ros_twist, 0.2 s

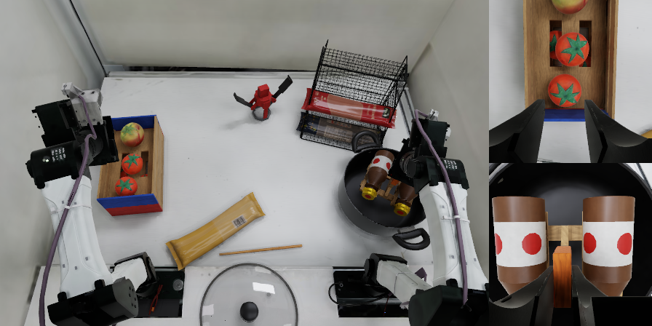R 247 -364 187, 54 -31 -78, -50 -86 -1, 14. L 260 371 274, 70 8 -71, 11 -99 0, 36. Camera -155 46 951, 49 -1 -87, 0 -100 1

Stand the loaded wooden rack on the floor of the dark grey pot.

right_twist: {linear: {x: 0.001, y: -0.001, z: -0.063}, angular: {x: -0.02, y: 0.00, z: 0.00}}
right_gripper: {position: 0.000}
left_twist: {linear: {x: 0.000, y: 0.000, z: 0.000}, angular: {x: 0.00, y: 0.00, z: 0.00}}
left_gripper: {position: 0.036}
